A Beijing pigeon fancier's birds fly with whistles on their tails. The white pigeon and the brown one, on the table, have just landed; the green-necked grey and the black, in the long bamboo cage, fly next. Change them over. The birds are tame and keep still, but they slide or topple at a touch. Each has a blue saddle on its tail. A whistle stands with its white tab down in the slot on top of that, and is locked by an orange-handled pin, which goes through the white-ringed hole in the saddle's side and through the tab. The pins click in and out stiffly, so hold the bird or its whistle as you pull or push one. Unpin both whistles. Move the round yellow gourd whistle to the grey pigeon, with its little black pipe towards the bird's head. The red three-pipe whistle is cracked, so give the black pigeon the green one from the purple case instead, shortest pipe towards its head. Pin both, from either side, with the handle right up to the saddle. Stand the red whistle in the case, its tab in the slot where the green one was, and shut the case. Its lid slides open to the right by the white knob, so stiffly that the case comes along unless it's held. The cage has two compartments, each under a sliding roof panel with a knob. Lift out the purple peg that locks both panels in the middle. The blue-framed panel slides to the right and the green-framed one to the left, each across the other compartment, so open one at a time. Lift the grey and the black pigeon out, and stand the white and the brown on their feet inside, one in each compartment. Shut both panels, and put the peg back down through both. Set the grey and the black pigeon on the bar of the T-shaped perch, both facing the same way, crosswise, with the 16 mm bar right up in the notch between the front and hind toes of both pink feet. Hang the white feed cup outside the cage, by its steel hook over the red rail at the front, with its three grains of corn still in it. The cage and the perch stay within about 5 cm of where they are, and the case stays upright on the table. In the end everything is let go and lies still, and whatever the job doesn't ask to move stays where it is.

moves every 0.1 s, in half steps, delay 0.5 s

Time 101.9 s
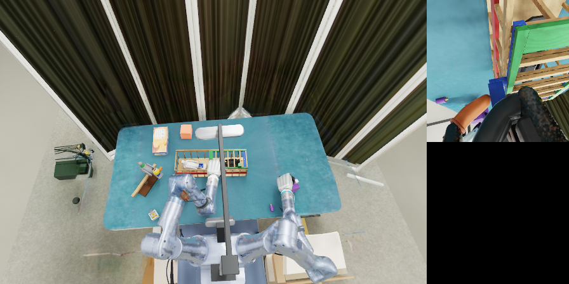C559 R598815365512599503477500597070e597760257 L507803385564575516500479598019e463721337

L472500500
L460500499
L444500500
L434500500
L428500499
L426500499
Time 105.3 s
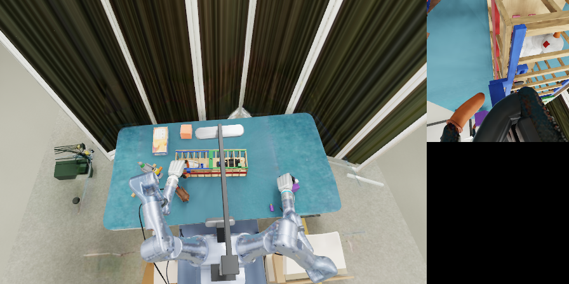C559 R598815365512599503477500597070e597760257 L455803385565574515500480598036e426716336

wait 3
R471502508496508500490 L500476498
R443504516492514499490 L500452496500500502500
R424504521492514503490e475550580 L498444500
R433506506492524501490e456552581 L493464483503512514507
R438506494492532497490 L490482465506522526507
R427506489496534498490 L493496457506526530509
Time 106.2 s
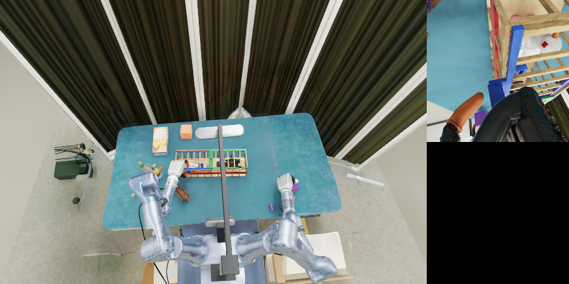C559 R598815365512599502479501598070e596761258 L454802385565574515500480598037e425715336

R425506487498536498490e457520635 L495504458506526528508
R452498493498520496490e491498610 L498506474503516516505
R458492497500516494490 L500510474501514514508
R446500494502524496490 L496512470503518520508
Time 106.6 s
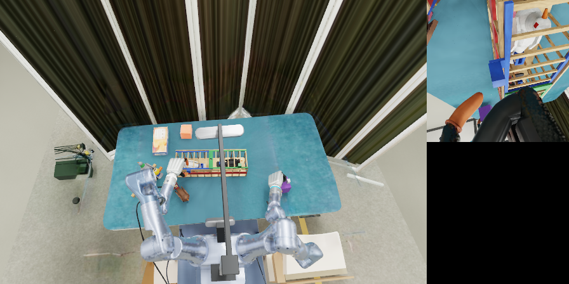C559 R585816367512599494493507600070e589770272 L454794382560579513507479597040e426707335

R436500496500520498490e446476619 L500512470503516518505
R440494496500520496490 L500512470503516518507
R438494496502524496490 L498514466503518520507
R436494496504520496490 L498514470503518518505
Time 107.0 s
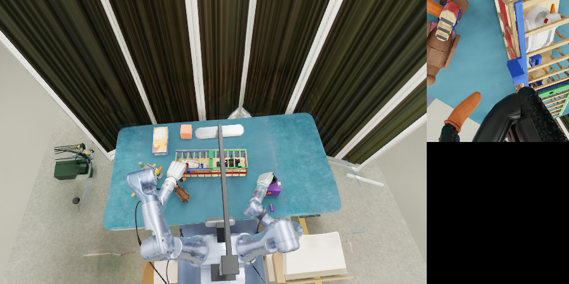C559 R573817365510599491514508599070e578775293 L453794375548588508525478594046e427707336

R445488490506522496490 L498516466503520522508
R447484486508530497490 L497520458504524528508
R475508486508522495490 L499524452504526528510e500528502
R505534484508510495490 L499524452504526526507e496530500
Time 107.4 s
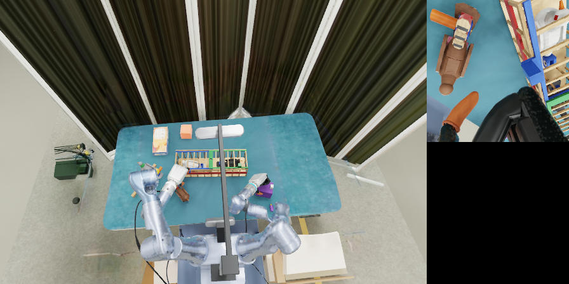C559 R560818364509599491531506595070e567770314 L452796370535594505539480590052e428709336

R515528489504504496525 L495528454502524526505
R504508498500498498525 L497530456502524526500
R498502502500498500521e495482516 L500522470501516516500
R498502502500500502506e495478520 L499524484499508508500e484518495
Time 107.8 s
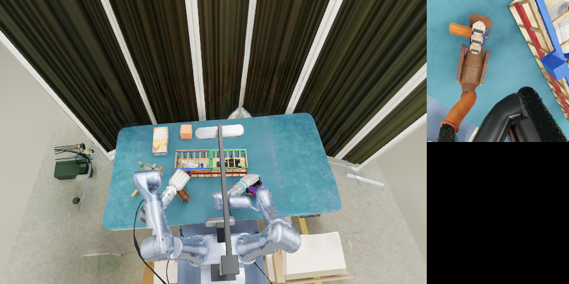C559 R550817363508600496548500588070e550762326 L450799363518598504556486582059e430713337

L494526496502504506500e478516493
L494526500
L498520500500502502500
Re491478515 L498518498500504504500
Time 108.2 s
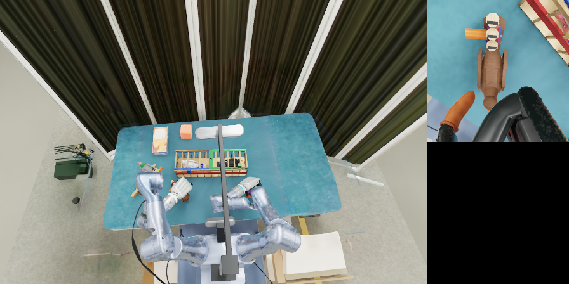C559 R551821361510600499551496586083e547760328 L449804355500600506571496570062e431719337

Re489474519 L498516498
L496516498
L496514498500502502500
L496514498
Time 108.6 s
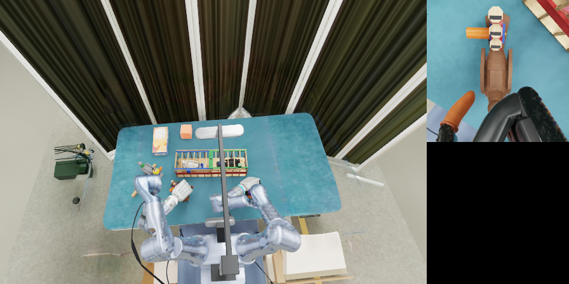C559 R551821361510600498551497586084e546757330 L449809354496600506573498568062e429722337

Re489480511 L496514498502502504500e488510495
Re489480511 L498510498
L502504498
hold
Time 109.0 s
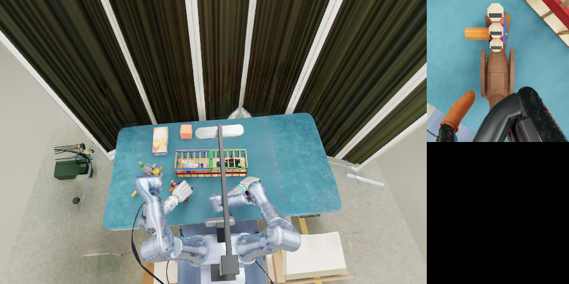C559 R551821361509600498551497586084e545754332 L448812354495600506574499567062e428724336

hold
R500470500 L496520506
R500440500 L493540512500502502500
R506450502 L494532506
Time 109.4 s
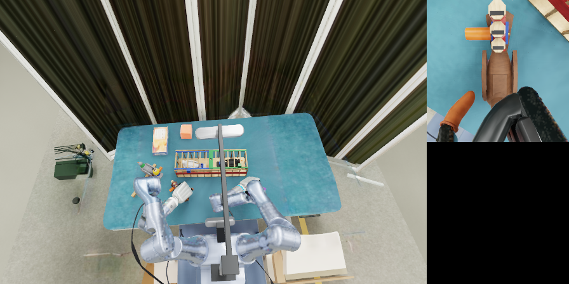C559 R551821361509600498551497586084e544751334 L448814353493600507575500566062e427726336

R495458518503494508494e512450529 L498518502
R482450531505486518494e526430538 L498516502
R488456529503486514500 L498516502
R482468531503486518490 L498508500500500500460
R473470538504482526491 L500502498500500500460
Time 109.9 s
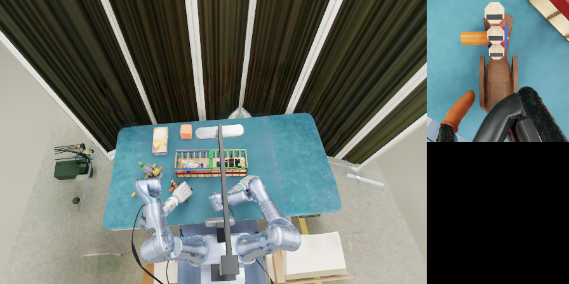C559 R550815361509600498550497587084e545748336 L447818355493599507576501565062e427728335

R471462550508478531487e551424523 L500502498500500500460
R471462550508478531491e553418520 L500502498500500500460
R473460548506478528486 L500502498500500500460
R473462550508478531491
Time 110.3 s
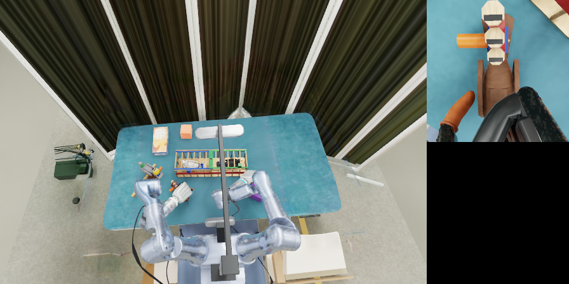C559 R547807366498600501543500590081e549737341 L446820355492599507576501565055e427729335

R473462550508478531487
R471462550508478531491
R473464548506480528487 L500492500
R477470541506482524491 L500484500
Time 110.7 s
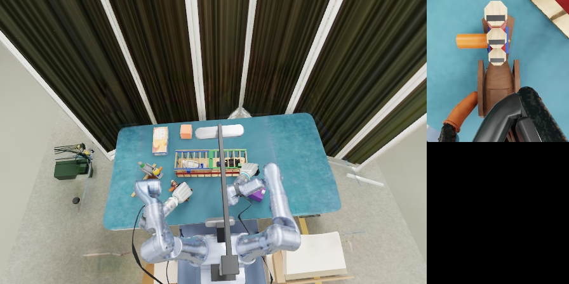C559 R541800375477597503528503596062e560725345 L446820355493599507576501565049e427730335

R482476533505486520500 L500478502
R489496519503490512500 L500472504
R495510514501496508500 L500468504
R498520506500498504500 L500470506
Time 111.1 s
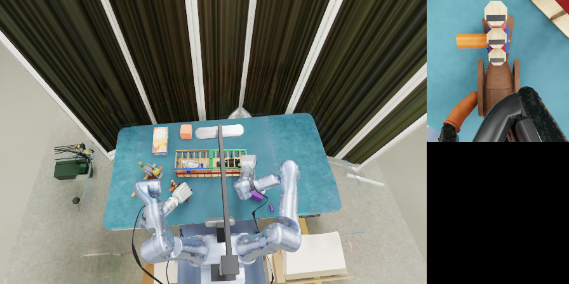C559 R534792385457590503511503599043e574716343 L446820355493599507576501565049e427730335

R498516506502498504500 L500476506
R498514504 L500480506
R500512504500498502500 L500480504
R498512504 L500478506
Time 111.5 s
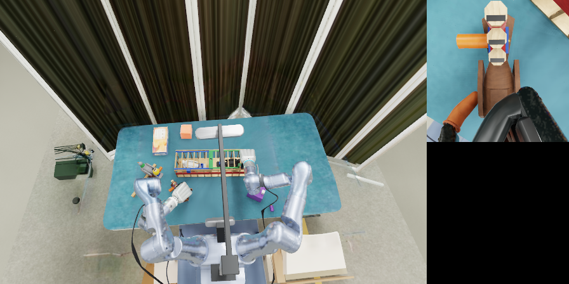C559 R531789390446584501502501600036e584714340 L446817354492600506576502565049e427727335

R498512506500498502500 L500480506
R500510504 L500484506
R502506502 L502490504
L502492504
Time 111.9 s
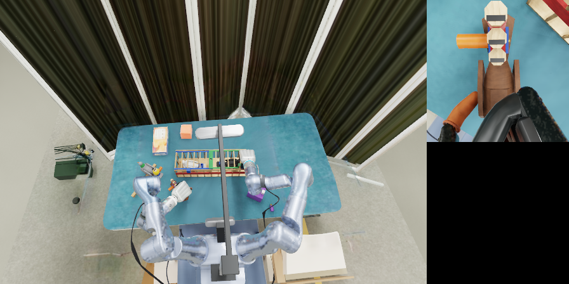C559 R530792391444583500501500600036e585716339 L446813354492599506576502565049e427724336

L500494504
L500494504
L500494504
L500494504
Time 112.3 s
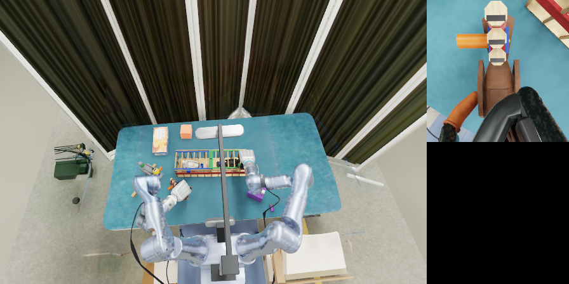C559 R530794392443582499499500600036e586717339 L446811354492599507576502565049e427721336

L500494504
L500494504
L500496502
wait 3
R500518498 L504502498500516498490
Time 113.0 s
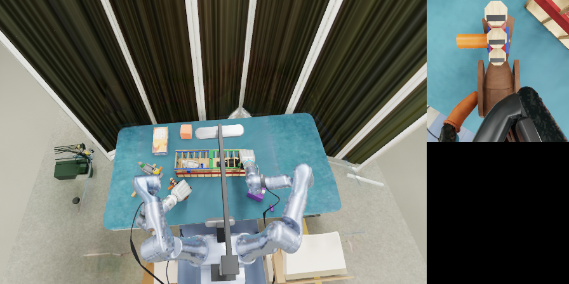C559 R530794392443582500500500600036e586718339 L446811355492599507576501565050e427721336

R500534498502500502500 L508504497500532498490
R500536496 L506506494500538500490
R500526498 L506506494500538502490
R498512500500500500466 L506506494500538500490
R498506500498500500466 L508504495500538500490
R500500500500500500486 L509506493500538500490
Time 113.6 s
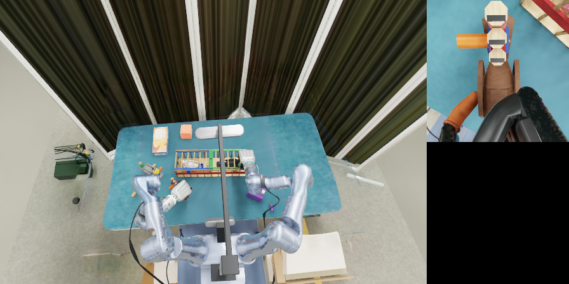C559 R530796392443582500500500600036e586719339 L447810354494600508580500560050e427721336

R500500500500500500486 L509506493500538500490
R502500500500500500486 L509508491500538500490
L509508491500538500490
L511508491500538500490
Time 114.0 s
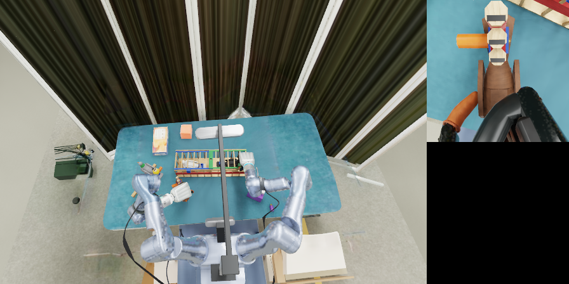C559 R530801392442582500500500600018e586723338 L449811353497600509593500536050e428720336

L511506493500538500490
R494500500 L511506491498538498490
R486500501 L511506491500538498490
R464500500 L511508491500538500490
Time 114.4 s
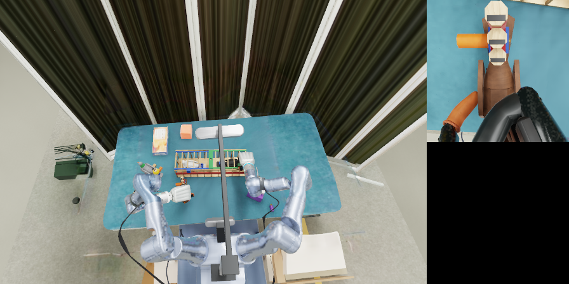C559 R530801392442581500499500600018e586723339 L450812352499600509599500510050e428721336

R450500501 L511508491498538500490
R438500500 L508526495500530500490e485532489
R432500499 L506544496500520498490e479546483
R450500499 L504538496500510500490
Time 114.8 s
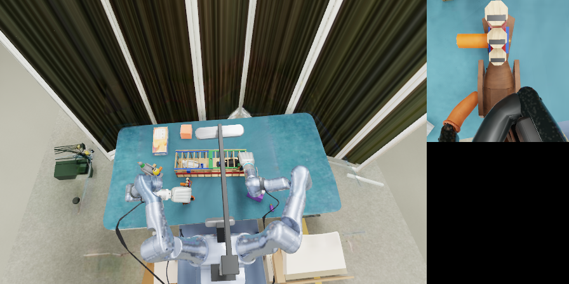C559 R529801392442581500499500600018e585723339 L452813350502600509599500484050e428724336

R450500499 L506518496500504498523
R438500500 L504504500500502498523
R438500500 L502500502500500500519
R438500500 L502502500500500500506
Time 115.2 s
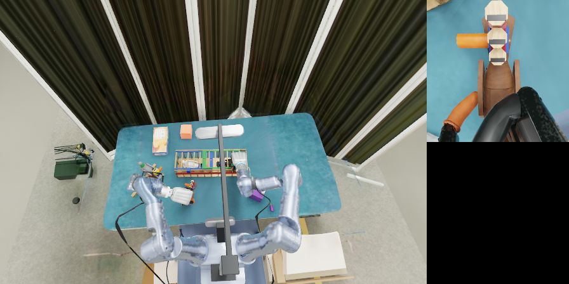C559 R518801392442581499499500600018e576725342 L454817349504600508592499462050e427729335

R434500500
R440500500
R444500500
R448500501
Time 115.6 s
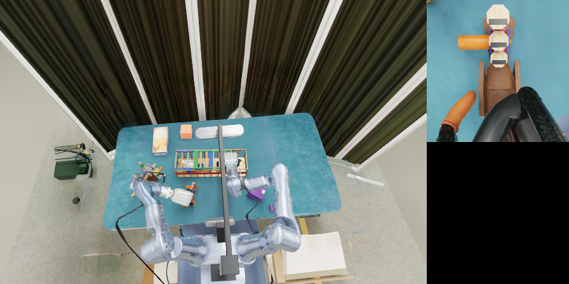C559 R506801392442581499499500600018e564728344 L454820349505600508591499458061e426733333

R454500499
R472500500
R478500501
R478500501
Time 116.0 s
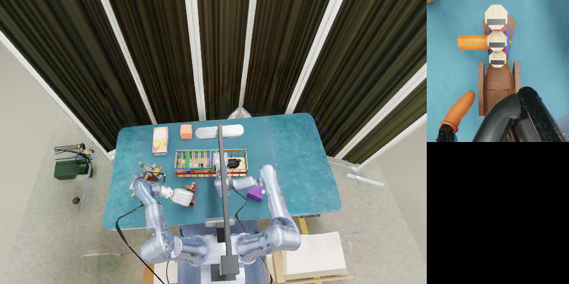C559 R493801392442581499499500600018e552729344 L454820349505600508591499458062e426733333

R478500501
R482500501
R486500501
R490500501
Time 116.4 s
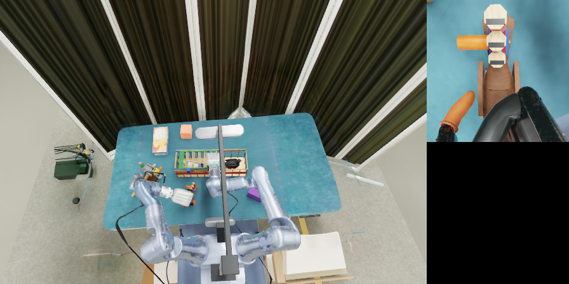C559 R485801392442581500499500600018e544729343 L454820349505600508591499458062e426734333

R490500501
R488500501
R488500501
R494500500500502500529
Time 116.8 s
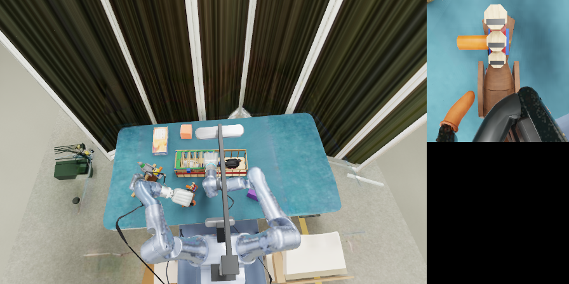C559 R481801392442581500499500600018e540730342 L454820349505600508591499458062e426734333

R496500498500500500529
R496500498500500500521
R498500498500500500506
hold
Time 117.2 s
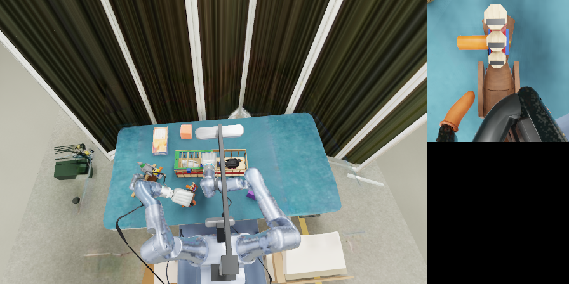C559 R478801392442581500499500600018e537730341 L454820349505600508591499458062e426734333

hold
hold
hold
hold
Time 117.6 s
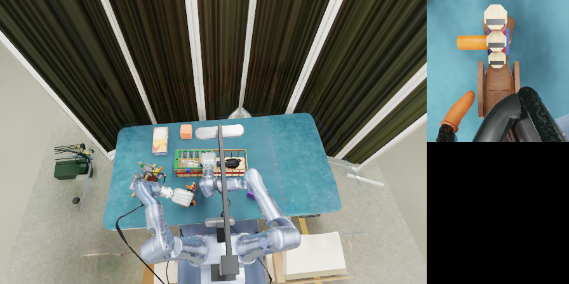C559 R478801392442582500500500600036e537729341 L454820349505600508591499458062e426733333

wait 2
R500468502 L498482496
R502436502 L497466492
R531446516503500488509 L494462494
R561480522502502476509 L494470496
R565498518500504476506 L496478498
R565502522500502476509 L496482500
R569510523500502472509 L496486500
R569512523502502474507 L498486498
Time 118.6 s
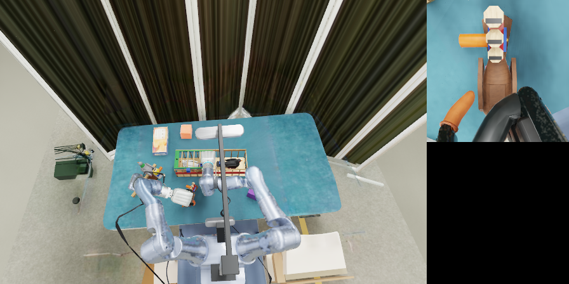C559 R478794392443582499499500600038e537726342 L454816348505600508591499458062e427730335

R567512521502502474510 L498488498e494480502
R573512523500502474509 L498490500e492482499
R569512523500502476506 L496494502
R569512523500502474509 L496496498
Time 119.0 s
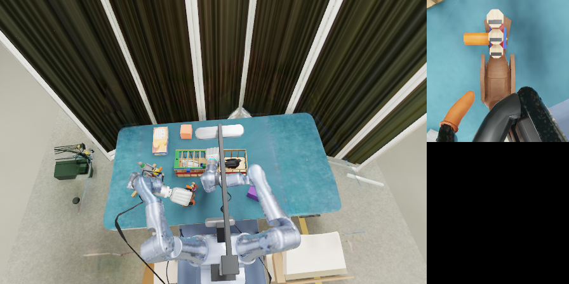C559 R490793396459591499499500600045e539723343 L454812347505600507591499458062e428726336

R563512522500502474509
R555512518499502478507
R535510510501500486500
R522520505501500492500
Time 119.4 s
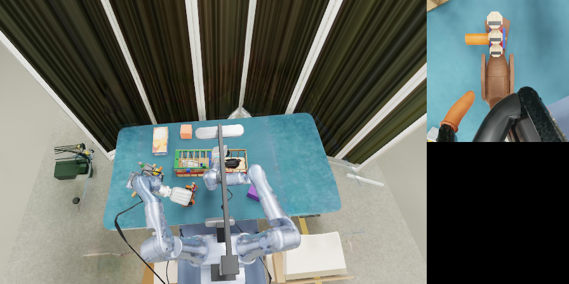C559 R504796400477597500499500600052e540723343 L454811347505600508591499458062e427724336

R514526505
R512528505498500496500
R510522505
R506518502
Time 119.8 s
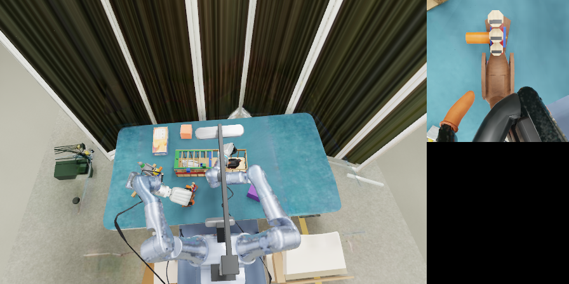C559 R515797403493600501500499600058e540724343 L454810347505600507591499458062e427724336

R506516502500498498500
R506514504 Le492492499
R506516502500500498500 Le492492497
R508514503
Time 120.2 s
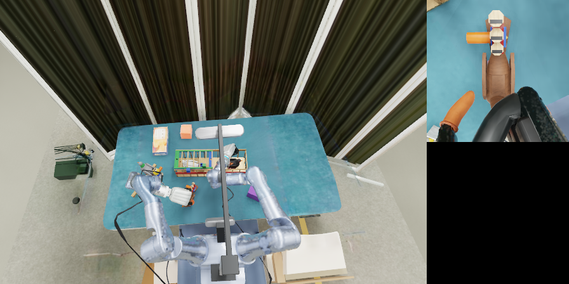C559 R518802404497600501501499600058e540727343 L454810347505600508591499458062e427723336

R504512502500500498500
R502506504
hold
hold
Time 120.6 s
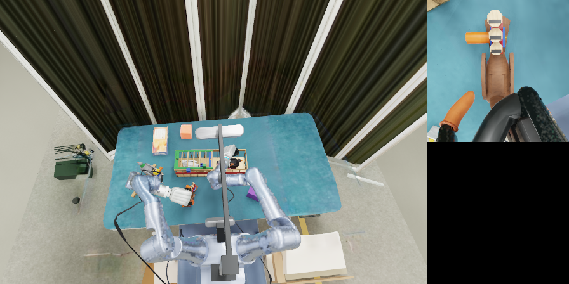C559 R520804405498600501500499600058e540729342 L454810347505600508591499458063e427723336

hold
hold
hold
hold
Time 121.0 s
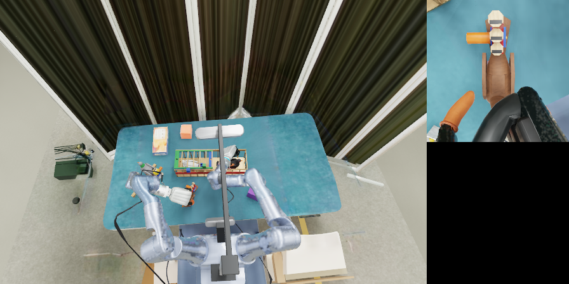C559 R521806405499600501501499600058e539730342 L454810347505600508591499458063e426722336

hold
R500520498
R500540498
R500554496
R502554498
R502542498
R502532496
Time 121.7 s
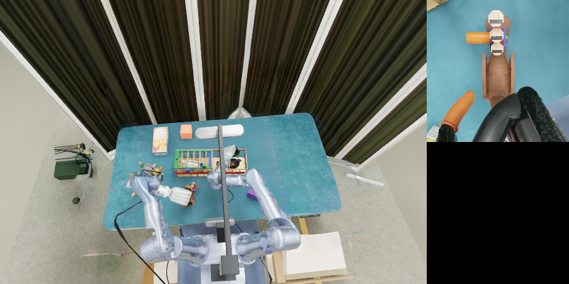C559 R520807405499600501500499600058e539731341 L454810347505600508591499458063e426722336

R502516498498500500460
R502506498498500500460
R502502500500502500460
R502502500500502500460
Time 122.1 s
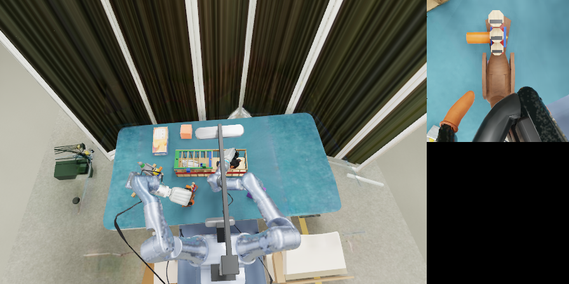C559 R520816405499600501500499600058e537736339 L454810347505600508591499458063e426722336

R502502498500500500460
R500490498
R502478498
R508446503
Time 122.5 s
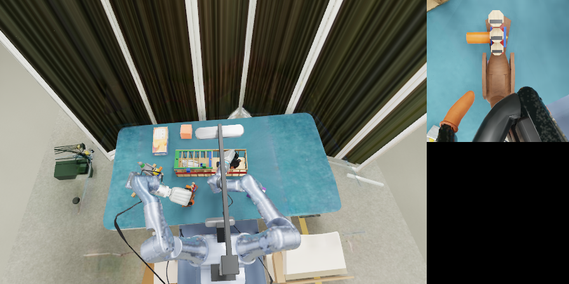C559 R520819405500600501500499600050e536739338 L454810347505600508591499458063e426722336

R510420505
R508402507
R506396504
R506394504
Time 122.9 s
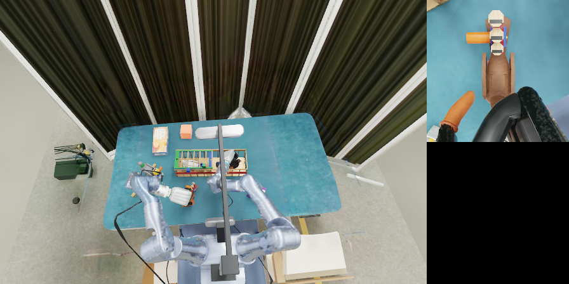C559 R519818404500600500499500600050e536737338 L454810347505600508591499458063e426722336

R506396504
R506436502
R504476502
R504500496
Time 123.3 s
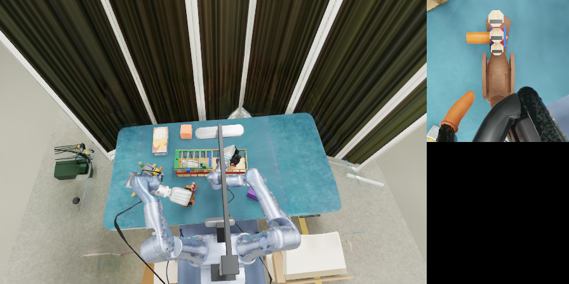C559 R520803404500600500499500600050e540728342 L454810347505600508591499458063e426722336

R504498498
R504498500
R506496500
R506496500
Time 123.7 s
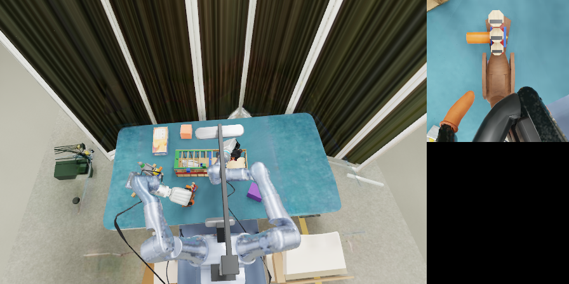C559 R520788405500600501499499600050e543718344 L454810347505600508591499458063e426722336

R504498500
R506498500
R506496500
R504496500
R506496500
R506496500
R493494480500488500490
R481492461500472500490
R477492454500464498490
R481490457502464498490
R481494457502464498490
R481494457502464498490
R477498456502464500490
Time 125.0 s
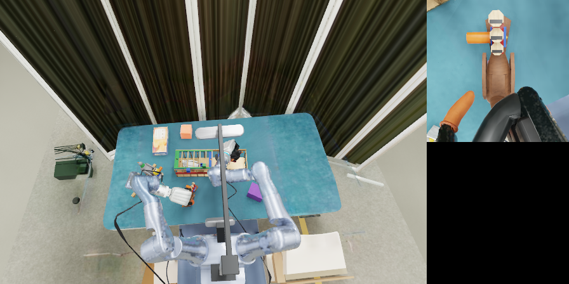C559 R517788401499600500492500600050e545717344 L454810347505600508591499458063e426722336

R473502456500462500490
R473508454500462500490
R473510454500462500490
R473514454500462500490
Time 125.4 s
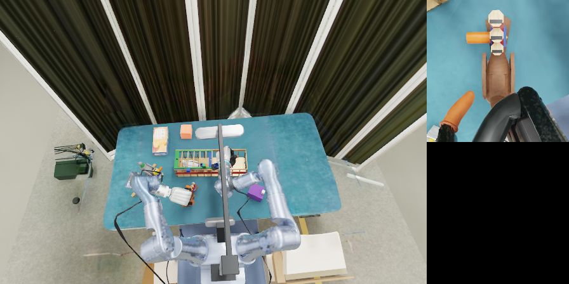C559 R512788391500600499465501594050e551714345 L454810347505600508591499458063e426722336

R473516454500464500490
R473524454500464500490
R473528454500462500490
R473538452500462498490
